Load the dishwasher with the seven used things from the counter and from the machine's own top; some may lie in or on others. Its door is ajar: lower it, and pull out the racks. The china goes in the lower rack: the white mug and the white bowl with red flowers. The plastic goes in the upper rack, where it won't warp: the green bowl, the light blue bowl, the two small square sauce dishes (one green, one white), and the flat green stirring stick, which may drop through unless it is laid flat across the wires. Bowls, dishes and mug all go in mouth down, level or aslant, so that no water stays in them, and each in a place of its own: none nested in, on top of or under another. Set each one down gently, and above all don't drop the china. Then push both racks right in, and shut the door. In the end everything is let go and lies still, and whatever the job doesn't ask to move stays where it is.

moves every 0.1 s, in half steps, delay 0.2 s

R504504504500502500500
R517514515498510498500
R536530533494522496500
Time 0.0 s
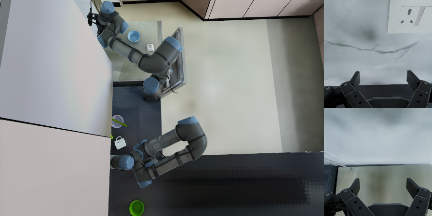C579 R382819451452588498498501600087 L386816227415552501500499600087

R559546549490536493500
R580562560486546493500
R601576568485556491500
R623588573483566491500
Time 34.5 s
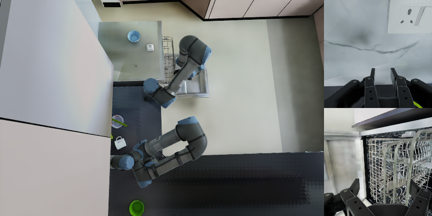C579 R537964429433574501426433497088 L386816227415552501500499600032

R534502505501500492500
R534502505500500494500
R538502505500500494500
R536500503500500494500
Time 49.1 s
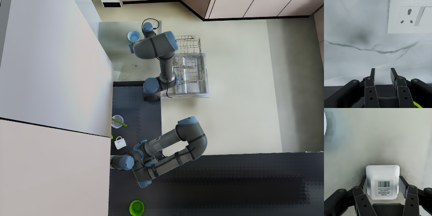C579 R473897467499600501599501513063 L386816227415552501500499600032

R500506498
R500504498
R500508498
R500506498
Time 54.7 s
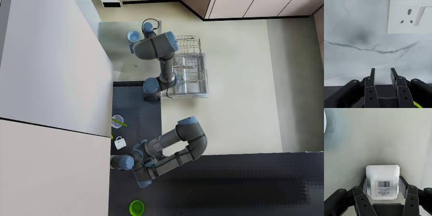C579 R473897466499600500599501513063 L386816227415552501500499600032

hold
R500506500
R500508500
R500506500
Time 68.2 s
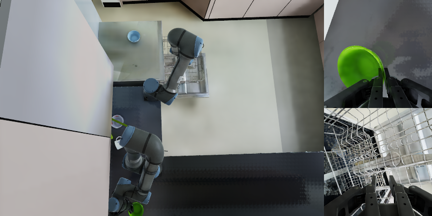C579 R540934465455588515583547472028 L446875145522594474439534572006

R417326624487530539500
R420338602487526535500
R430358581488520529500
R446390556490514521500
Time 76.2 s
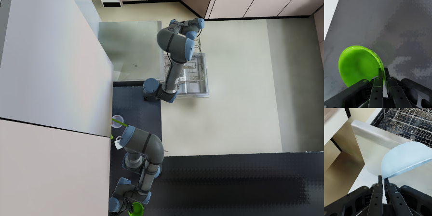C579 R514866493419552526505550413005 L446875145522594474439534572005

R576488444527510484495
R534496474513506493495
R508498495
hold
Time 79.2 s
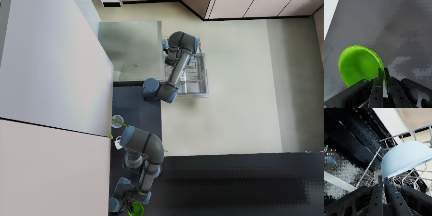C579 R505948491419535548558564551005 L446875145522594474439534572005

hold
R502510506
R501520512
R499524514
R499524514
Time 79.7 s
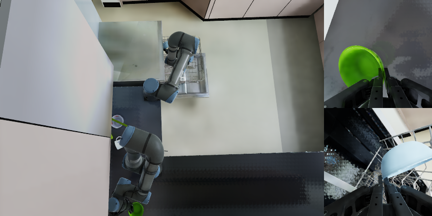C579 R505949492419535548558563551005 L446875145522594474439534572005

R499524516
R499524516
R499524514
R499524514
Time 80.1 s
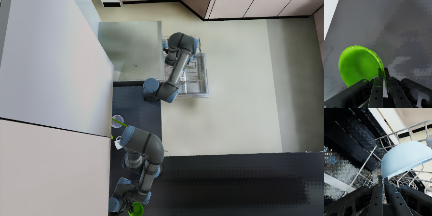C579 R505953495419535548558563551005 L446875145522594474439534572005

R499522514
R499522508
R500520502
R500518500
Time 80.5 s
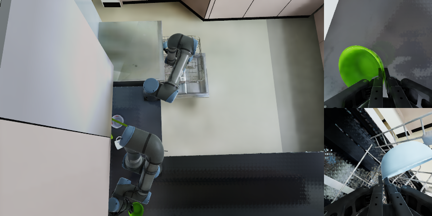C579 R504958497419535548558564551005 L446875145522594474439534572005

R500514500
R500510500
R500506500
R500504500498500500517
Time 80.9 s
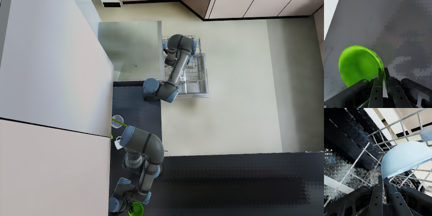C579 R504961498419535548558564551005 L446875145522594474439534572005

R500504500498500500517
R500504500498500500517
R500500500500500500506
hold
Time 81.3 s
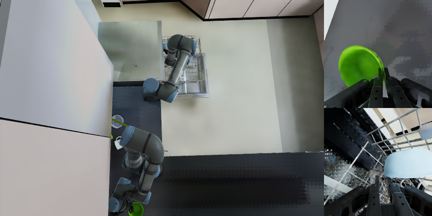C579 R504962498419535548558564551019 L446875145522594474439534572005

hold
R506502496
R515502493
R523502486
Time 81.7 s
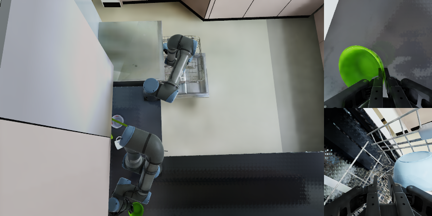C579 R504962497419535548558564551022 L446875145522594474439534572005

R527496484
R523496488
R523492490
R523490488
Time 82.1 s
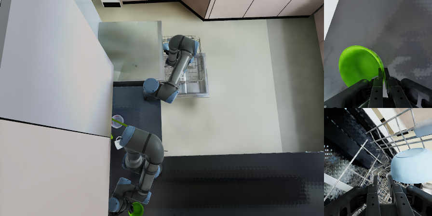C579 R508962495419535548558564551022 L446875145522594474439534572005

R523488488
R519482489
R519476491
R517474491
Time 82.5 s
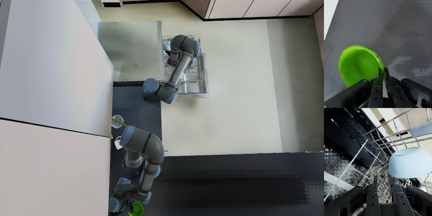C579 R512961493419535548558564551022 L446875145522594474439534572005

R512474495500500500506
R508470497500500500506
R506466498500500500506
R506464498
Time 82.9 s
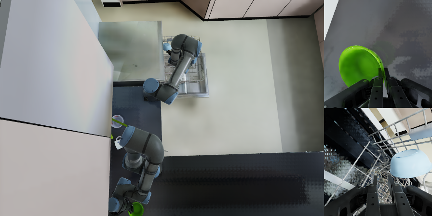C579 R514957491419535547558564551025 L446875145522594474439534572005

R506466498
R506468498
R504480498
R502490500
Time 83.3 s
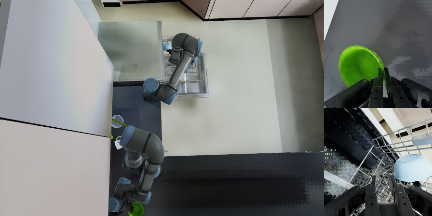C579 R515951491419535547558564551028 L446875145522594474439534572005

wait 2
L496498502500502500494
L483498507500508500494
L465496515500518500494
L446496524498528500494
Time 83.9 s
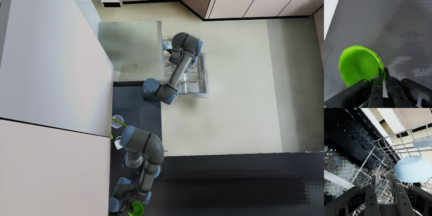C579 R515949491419535547558564551028 L445875145522594474440534572005

L429494535498536500494
L414492548496544500494
L405490563496552500494
L400490577496558502494
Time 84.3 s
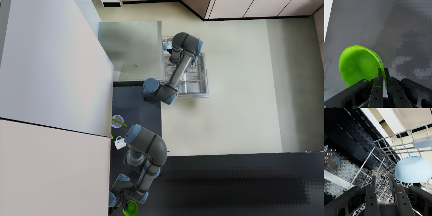C579 R515949491419535548558564551028 L435874150517594469454535582005

L397490593498562502494
L397490611498566502494
L402488627496568502494
L411488642496570502494
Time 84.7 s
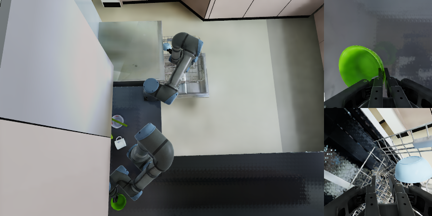C579 R515949491419535548558564551028 L417873165504593464486536592005

L423486651496570504494
L438488660496572504494
L454488665496570504494
L472488666498568502494
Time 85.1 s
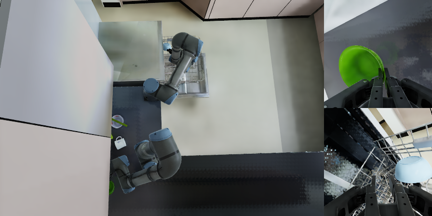C579 R515949491419535548558564551028 L402871191486592464527539588005

L486488661498564504494
L498488654498562504494
L509490643498556504494
L519490628498550502494
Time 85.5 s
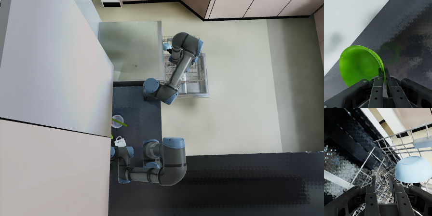C579 R515949491419535548558564551028 L397869221470591472560541569005

L522492608498542502494
L522492588500534502494
L519496564500526502494
L513496539500516502494
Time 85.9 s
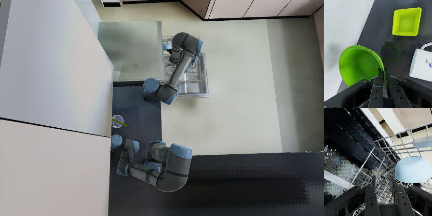C579 R515949491419535548558564551028 L399867241462590480576543549005

L505498516500508502494
hold
hold
hold
